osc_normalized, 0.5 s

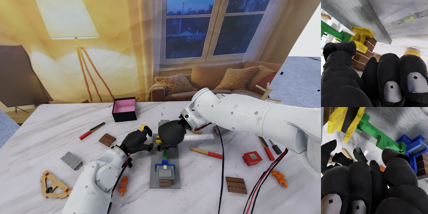R 460 -22 108, -7 7 -100, -5 -100 -7, 18, tips -52 -117 189, -42 -142 197, -50 -116 104, -25 -109 113, -14 -106 107. L 515 46 69, 21 -84 -50, 98 18 12, 34, tips -24 116 210, -10 149 210, -23 116 122, -2 109 119, 11 106 112. Camera 164 -9 619, 72 1 -69, 0 -100 -2

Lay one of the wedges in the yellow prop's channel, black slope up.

[-0.008, -0.136, 0.061, 0.091, 0.034, -0.165, 0.57, 0.000, 0.000, 0.000, 0.000, 0.000, 0.000, 0.000, 0.000, 0.000, 0.000, 0.000, 0.000, 0.000, 0.000, 0.000, 0.020, 0.177, -0.001, 0.042, 0.035, 0.082, 0.22, 0.000, 0.000, 0.000, 0.000, 0.000, 0.000, 0.000, 0.000, 0.000, 0.000, 0.000, 0.000, 0.000, 0.000, 0.000]
